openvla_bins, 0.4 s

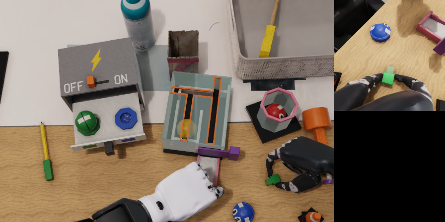R 224 144 864, -47 65 60, -56 -74 37, 17, tips -16 96 167, -15 139 176, -33 104 137, -39 104 115, -53 104 115. L 68 180 799, 30 52 80, 90 -44 -5, 52, tips 42 100 150, 42 173 146, 50 117 106, 63 116 91, 86 113 82. Camera 876, -6 -38 -92

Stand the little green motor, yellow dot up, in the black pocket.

127 127 131 128 122 116 0 128 128 128 128 128 128 128 128 128 128 128 128 128 128 128 166 131 140 51 126 71 248 128 128 128 128 128 128 128 128 128 128 128 128 128 128 128
